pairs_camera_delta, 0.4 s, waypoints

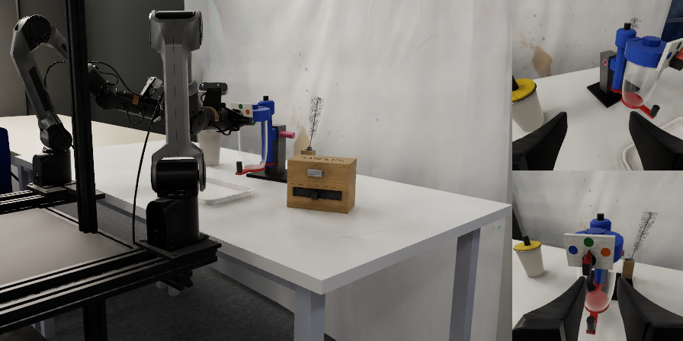R -54 -136 1399, 46 -7 89, 89 10 -45, 34. L -220 -157 1551, 89 24 38, 34 20 -92, 70. Camera 349, 0 -98 -20

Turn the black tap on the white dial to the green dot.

R: position x=+23 y=+35 z=-40 rotation rx=-4.6 ry=-9.7 rz=-0.9 grip=+1 | L: position x=+0 y=+0 z=+0 rotation rx=+0.0 ry=+0.1 rz=-0.1 grip=-1
